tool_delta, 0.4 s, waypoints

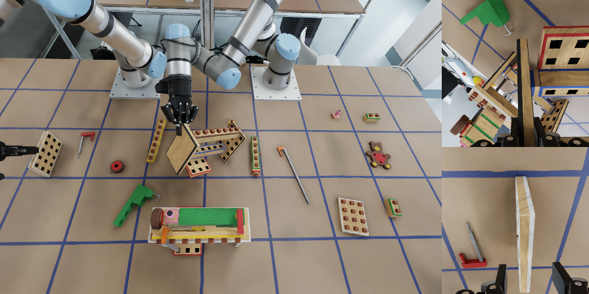R -665 680 359, -3 87 50, -100 -1 -5, 50. L -104 569 381, 4 59 -81, 73 53 43, 17. Camera 809, 4 87 50, 100 -4 0

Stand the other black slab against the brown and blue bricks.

R500500500500500500499 L551501550474500526484
